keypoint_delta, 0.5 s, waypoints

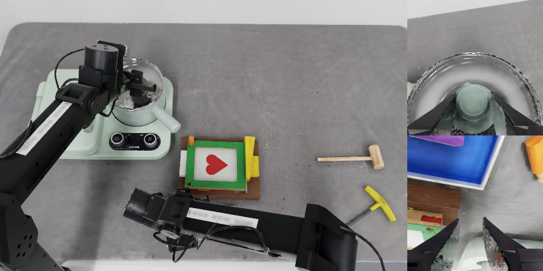R -59 788 215, -5 86 50, -98 5 -17, 22. L -164 668 488, 16 66 73, 98 0 -22, 30. Camera 849, 2 90 44, 100 -3 0

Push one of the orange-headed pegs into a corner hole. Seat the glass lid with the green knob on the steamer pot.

R504497465458503501458500472 L501503501471503505530503492
